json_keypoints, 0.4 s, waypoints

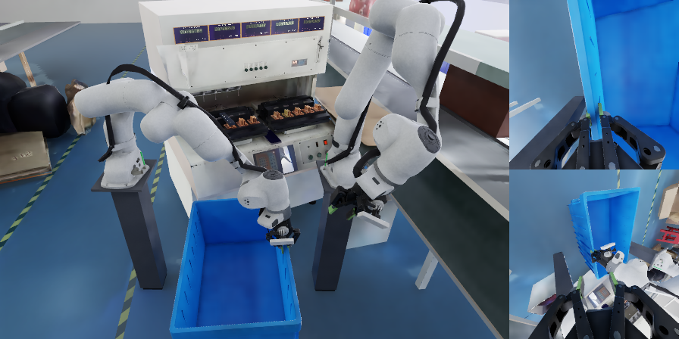R -451 -352 158, 25 41 -88, -4 91 42, 58. L -313 -214 -154, -9 -17 -98, -5 98 -17, 18. Camera -1183 -102 800, 83 1 -55, 1 -100 0
{"right": {"points": [-480.8, -402.0, 263.6, -449.9, -387.6, 142.2, -452.6, -317.1, 174.7]}, "left": {"points": [-302.6, -192.9, -35.8, -313.9, -195.0, -156.8, -312.0, -232.6, -150.3]}}

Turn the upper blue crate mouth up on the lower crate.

{"right": {"points": [-481.1, -402.8, 263.1, -450.3, -387.3, 141.8, -452.7, -317.4, 174.8]}, "left": {"points": [-302.9, -210.2, -55.1, -314.3, -215.6, -174.8, -313.4, -235.9, -172.3]}}
